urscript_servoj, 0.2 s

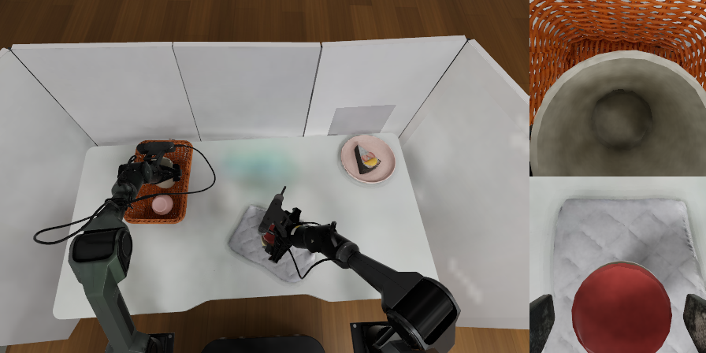R joints 35 100 -52 35 22 -54, 289 -33 116, 22 43 -87, 88 -48 -2, 83. L joints 1 126 -89 -2 31 4, 517 327 81, 40 0 -92, 2 -100 0, 100. Camera 66 9 1006, 42 -3 -91, -4 -100 1
servoj([0.6176, 1.7501, -0.9030, 0.6094, 0.3883, -0.9356]) # right
rq_move(43) # right
servoj([0.0231, 2.1951, -1.5479, -0.0355, 0.5460, 0.0727]) # left
rq_move(0) # left

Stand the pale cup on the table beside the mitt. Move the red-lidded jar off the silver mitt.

servoj([0.6204, 1.7492, -0.9021, 0.6117, 0.3663, -0.9379]) # right
rq_move(45) # right
servoj([0.0228, 2.1909, -1.5437, -0.0364, 0.5244, 0.0739]) # left
rq_move(7) # left
